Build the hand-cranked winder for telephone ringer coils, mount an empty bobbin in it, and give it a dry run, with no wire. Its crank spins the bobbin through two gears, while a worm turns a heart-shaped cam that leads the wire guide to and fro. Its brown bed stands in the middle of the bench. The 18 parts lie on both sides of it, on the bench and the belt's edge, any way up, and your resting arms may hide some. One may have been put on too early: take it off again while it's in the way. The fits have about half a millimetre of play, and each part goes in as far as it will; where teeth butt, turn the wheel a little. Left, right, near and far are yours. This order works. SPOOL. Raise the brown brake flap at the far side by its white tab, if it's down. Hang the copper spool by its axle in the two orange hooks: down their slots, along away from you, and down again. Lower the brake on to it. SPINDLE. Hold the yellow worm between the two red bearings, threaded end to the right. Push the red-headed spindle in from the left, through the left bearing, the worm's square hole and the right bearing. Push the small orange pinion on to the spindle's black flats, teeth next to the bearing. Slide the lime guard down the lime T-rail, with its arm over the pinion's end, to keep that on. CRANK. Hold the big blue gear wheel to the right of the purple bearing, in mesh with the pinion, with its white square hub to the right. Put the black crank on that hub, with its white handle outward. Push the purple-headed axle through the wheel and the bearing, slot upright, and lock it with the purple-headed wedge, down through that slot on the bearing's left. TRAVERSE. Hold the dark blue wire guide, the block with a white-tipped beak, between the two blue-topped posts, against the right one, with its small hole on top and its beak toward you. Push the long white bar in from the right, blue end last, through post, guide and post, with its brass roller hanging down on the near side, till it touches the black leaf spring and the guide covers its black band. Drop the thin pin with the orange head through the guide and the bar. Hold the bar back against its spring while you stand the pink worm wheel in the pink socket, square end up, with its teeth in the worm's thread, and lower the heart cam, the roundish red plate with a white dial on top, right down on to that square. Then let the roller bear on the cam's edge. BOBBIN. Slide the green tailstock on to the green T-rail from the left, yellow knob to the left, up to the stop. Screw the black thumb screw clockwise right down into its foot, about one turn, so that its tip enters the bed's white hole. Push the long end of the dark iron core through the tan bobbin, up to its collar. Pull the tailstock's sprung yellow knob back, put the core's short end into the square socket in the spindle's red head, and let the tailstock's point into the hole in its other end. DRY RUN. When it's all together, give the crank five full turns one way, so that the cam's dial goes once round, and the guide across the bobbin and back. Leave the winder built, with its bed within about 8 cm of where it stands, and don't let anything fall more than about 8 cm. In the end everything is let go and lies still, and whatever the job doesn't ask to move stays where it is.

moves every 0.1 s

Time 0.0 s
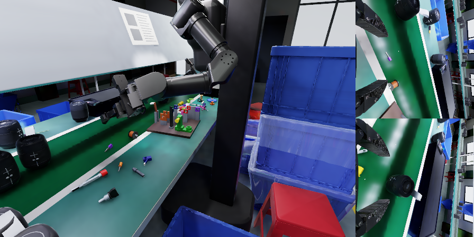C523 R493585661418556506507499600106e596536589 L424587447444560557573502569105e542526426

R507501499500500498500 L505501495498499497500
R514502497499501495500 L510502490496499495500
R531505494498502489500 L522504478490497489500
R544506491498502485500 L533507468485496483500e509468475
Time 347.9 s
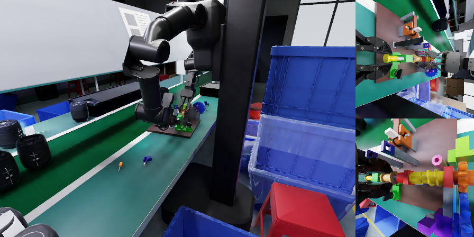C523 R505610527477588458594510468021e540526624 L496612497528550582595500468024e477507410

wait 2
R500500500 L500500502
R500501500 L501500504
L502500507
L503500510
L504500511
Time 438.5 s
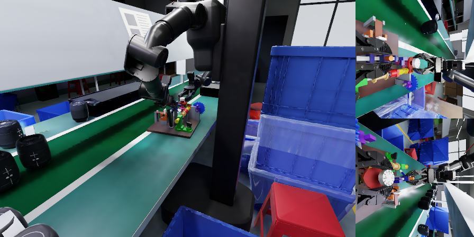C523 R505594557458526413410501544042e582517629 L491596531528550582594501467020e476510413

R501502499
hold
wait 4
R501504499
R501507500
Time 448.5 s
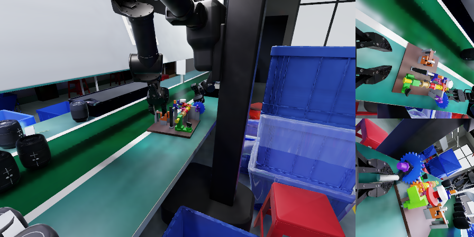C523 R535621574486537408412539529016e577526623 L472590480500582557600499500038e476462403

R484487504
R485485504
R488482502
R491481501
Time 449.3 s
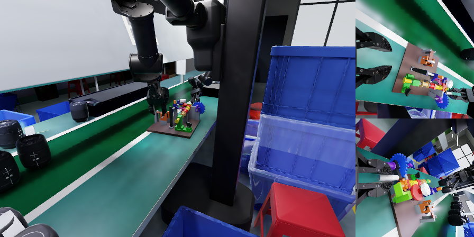C523 R529609577485538409412538530016e580514631 L472590480500582557600499500038e476462403

R507482494
R509483493
R512485492
R515487491
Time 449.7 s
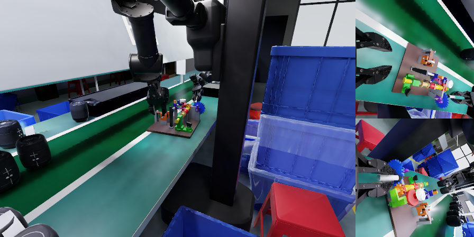C523 R532603576484538409412537531016e583508634 L472590480500582557600499500038e476462403

R517489490
R520491490
R521495489
R523498489
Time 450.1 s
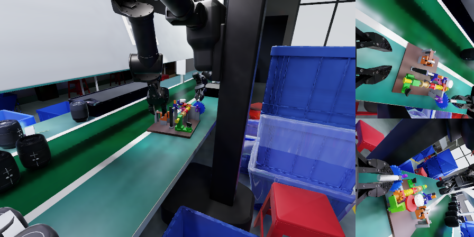C523 R538600574484537409412536531016e585504635 L472590480500582557600499500038e476462403

R525502488
R522506489
R519510490
R516512491
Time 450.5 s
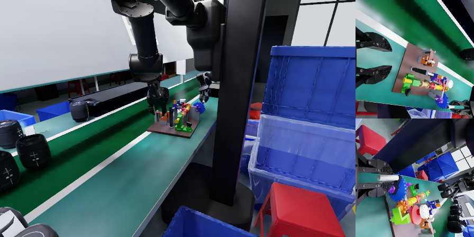C523 R546602571486537408412538529016e587505634 L472590480500582557600499500038e476462403

R512513493
R510514494
R507516495
R505517496
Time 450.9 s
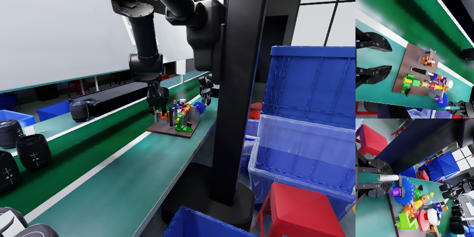C523 R550608569485537408412538529016e587511631 L472590480500582557600499500038e476462403

R502518497
R500518498
R497518499
R495517500
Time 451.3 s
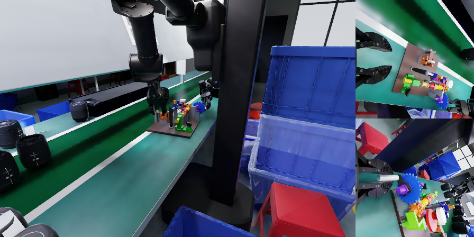C523 R549616569485537408412538529016e585518626 L472590480500582557600499500038e476462403

R492516501
R490515502
R488512503
R486511504
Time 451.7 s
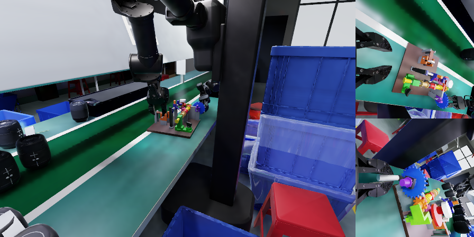C523 R545621570486536408412538529016e582524622 L472590480500582557600499500038e476462403

R484509505
R481507506
R480504507
R476502508
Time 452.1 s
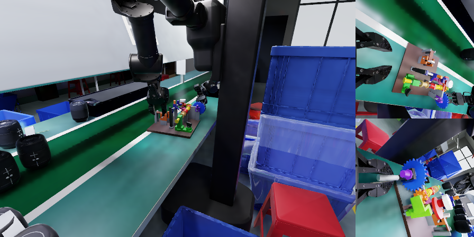C523 R540623572487536408412538528016e579527621 L472590480500582557600499500038e476462403

R477497508
R479493507
R480489506
R480486506
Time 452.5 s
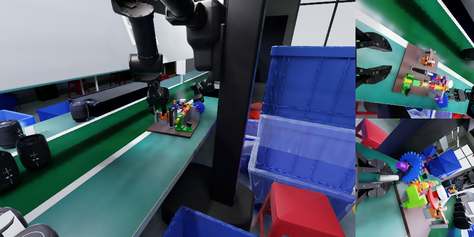C523 R534621575486537408412539529016e577525624 L472590480500582557600499500038e476462403

R483484504
R486482503
R487479502
R491479500
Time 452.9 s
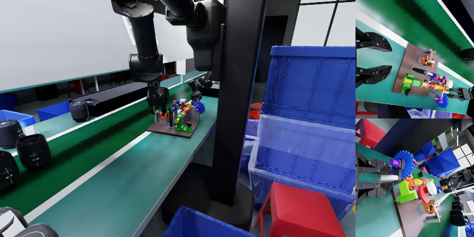C523 R529614576485537408412538530016e578520628 L472590480500582557600499500038e476462403

R497480498
R501480497
R505481496
R508482495
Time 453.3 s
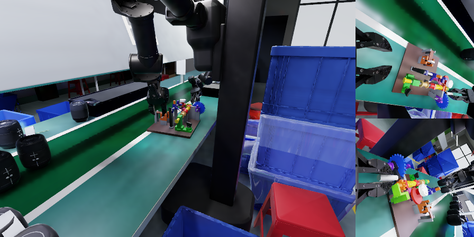C523 R529607576484537409412537530016e581513632 L472590480500582557600499500038e476462403

R511484494
R514486493
R517488492
R520489491
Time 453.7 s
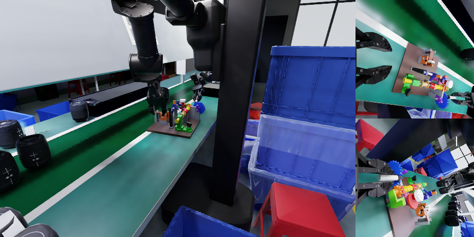C523 R533601575484537409412537530016e584507635 L472590480500582557600499500038e476462403

R521494491
R522497490
R524501490
R526503489
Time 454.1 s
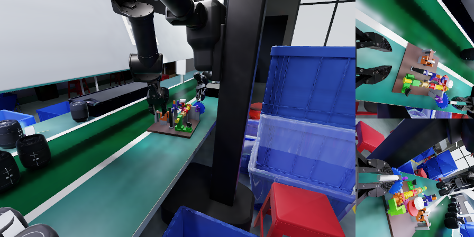C523 R540600573484537408412536530016e586504635 L472590480500582557600499500038e476462403

R524507489
R520509490
R516512492
R512512494
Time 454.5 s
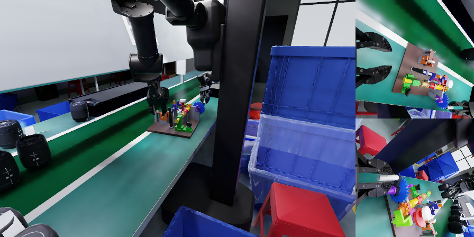C523 R547604570485537408412538529016e587506633 L472590480500582557600499500038e476462403

R509514494
R508516495
R505517496
R503517497
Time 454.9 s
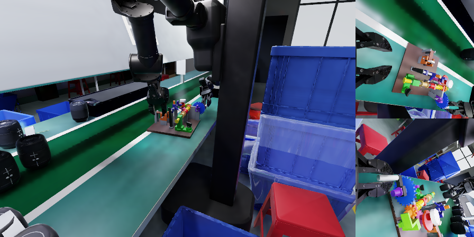C523 R550610569485537408412538530016e587512630 L472590480500582557600499500038e476462403

R500517498
R498516499
R497512500
R497508500
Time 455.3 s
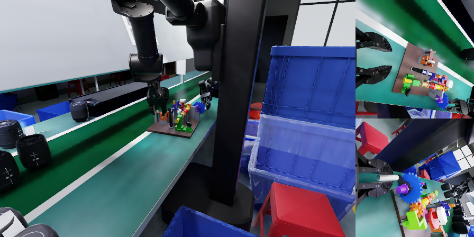C523 R549616569485537408412538529016e586518626 L472590480500582557600499500038e476462403

R499504499
hold
hold
hold
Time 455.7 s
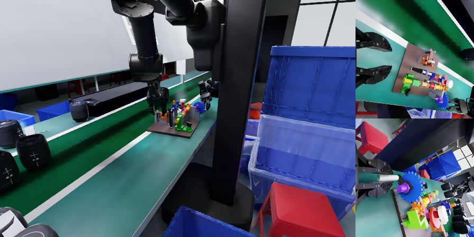C523 R549616569485537408412538530016e585519625 L472590480500582557600499500038e476462403

hold
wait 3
R500503499
R499506500
R495509501
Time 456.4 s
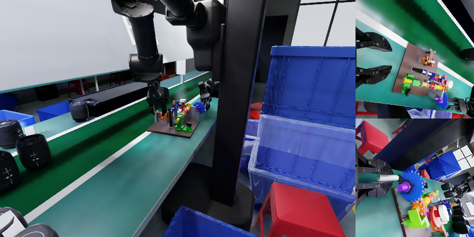C523 R548618569485536408412537529016e584521624 L472590480500582557600499500038e476462403

R492511502
R489511504
R486511506
R483508507
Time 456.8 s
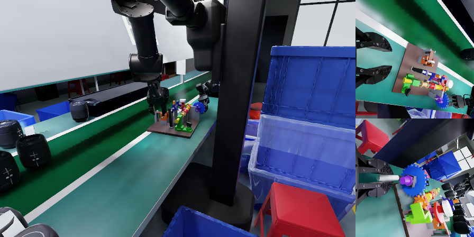C523 R544622570486536408412538528016e581525621 L472590480500582557600499500038e476462403

R481506507
R479503508
R476501509
R477496509
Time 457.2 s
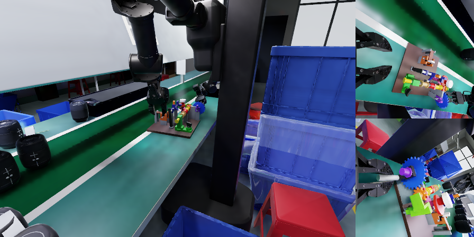C523 R539623572487536408412539528016e578527621 L472590480500582557600499500038e476462403

R477492509501502502500
R479488508
R480486508
R483483506
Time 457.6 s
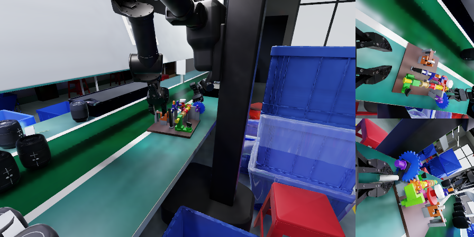C523 R532619575486537408412538529016e577524625 L472590480500582557600499500038e476462403

R486481504
R490480502
R493479501
R498479499
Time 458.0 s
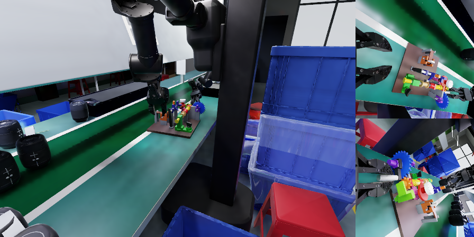C523 R529612576485538409412537530016e579518629 L472590480500582557600499500038e476462403

R501480498
R506481497
R509482496
R512484495
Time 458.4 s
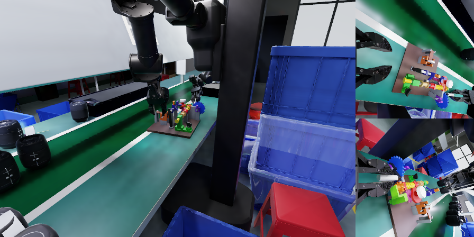C523 R530605576484537409412536530016e582511633 L472590480500582557600499500038e476462403

R514486494
R517489493
R519491492
R521494491
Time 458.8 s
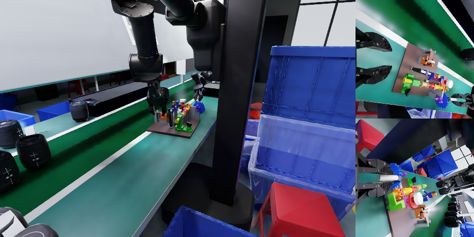C523 R535600574484537409412536530016e585506635 L472590480500582557600499500038e476462403

R522497491
R523501491
R523504491
R520508491
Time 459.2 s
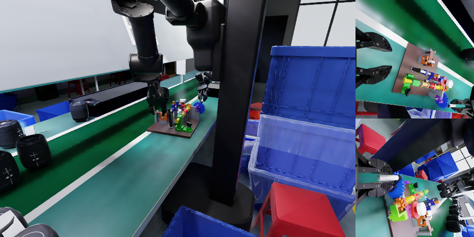C523 R544601571486537408412537529016e586504635 L472590480500582557600499500038e476462403

R516509493
R512511494
R511512495
R508514496
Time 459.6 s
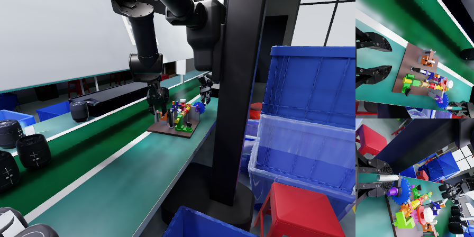C523 R549606570485537408412537529016e587508632 L472590480500582557600499500038e476462403

R507515496
R505517497
R503517498
R500517499
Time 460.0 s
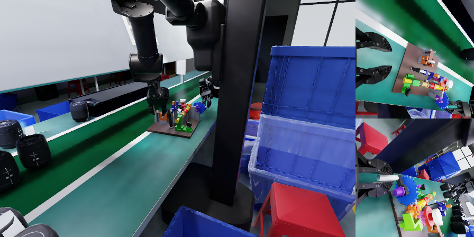C523 R550612569485537408412537530016e587515628 L472590480500582557600499500038e476462403

R498517500
R495517502
R493516503
R490514503
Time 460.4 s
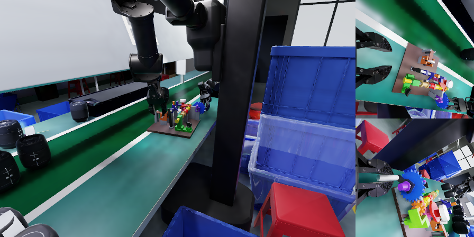C523 R547619569485537408412537529016e584522624 L472590480500582557600499500038e476462403

R488513504
R486511506
R484509507
R482505508
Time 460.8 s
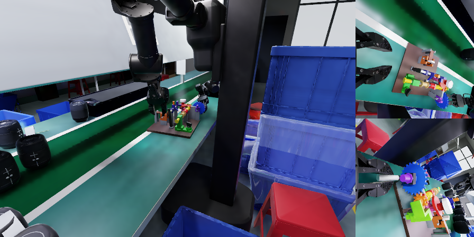C523 R543622571486536408412537528016e580526621 L472590480500582557600499500038e476462403

R480503508
R479499509
R478496509
R478492509
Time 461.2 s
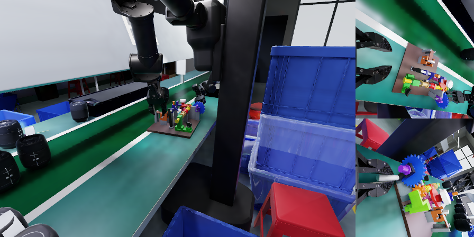C523 R537622573487537408412538528016e578526622 L472590480500582557600499500038e476462403

R479489508
R482486507
R484483506
R488481504
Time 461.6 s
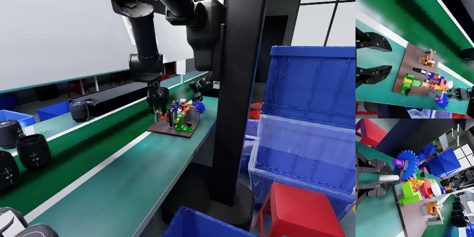C523 R531617576485537408412538530016e578522626 L472590480500582557600499500038e476462403

R491481502
R495481501
R498480499
R501480498
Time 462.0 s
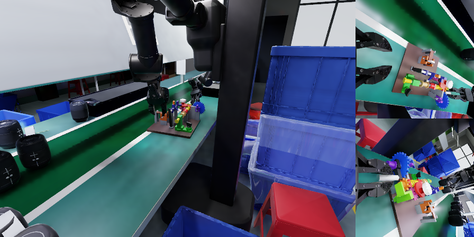C523 R529610576485538409412537530016e580516630 L472590480500582557600499500038e476462403

R504480497
R507482495
R510483494
R513485493
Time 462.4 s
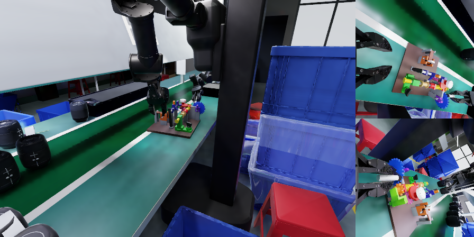C523 R532604576485538409412537530016e583509634 L472590480500582557600499500038e476462403

R515487493
R517491492
R518493491
R519496491
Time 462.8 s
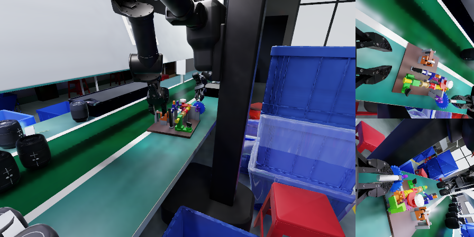C523 R538600574485537409412536530016e585505635 L472590480500582557600499500038e476462403

R520499491
R518503491
R515505492
R509504495
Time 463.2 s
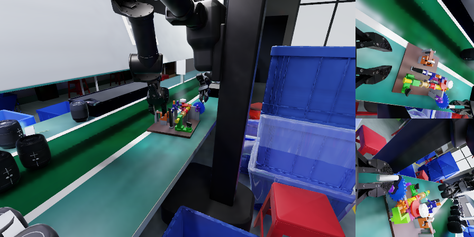C523 R545602571486537408412537529016e587504634 L472590480500582557600499500038e476462403

R505503497
R501501498
hold
R499499499
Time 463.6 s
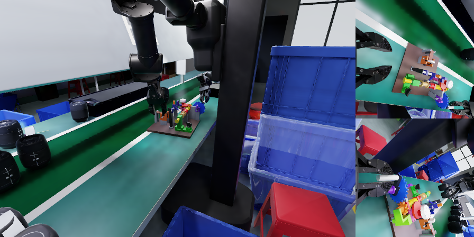C523 R546603571486537408412537529016e587505634 L472590480500582557600499500038e476462403

R499499499
R498499499
R498499499
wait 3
R501500498
R503502497
R507507496
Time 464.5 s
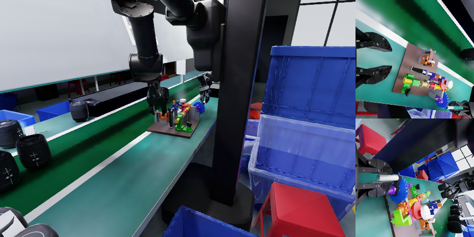C523 R547603570485537408412537529016e587506633 L472590480500582557600499500038e476462403

R510511495
R509514496
R508516496
R505518497
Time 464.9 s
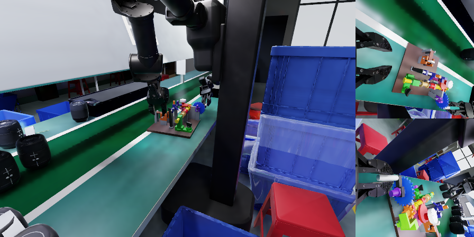C523 R550609569485537408412537530016e587511630 L472590480500582557600499500038e476462403

R503518498
R500518500
R498518501
R495517502
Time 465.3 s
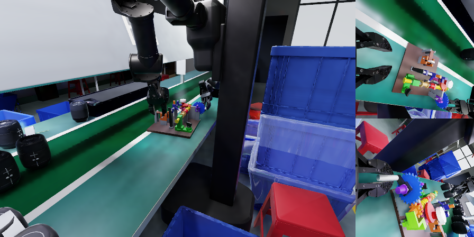C523 R549616569484537408412537530016e586518626 L472590480500582557600499500038e476462403

R493516503
R490514504
R488513504
R486511505
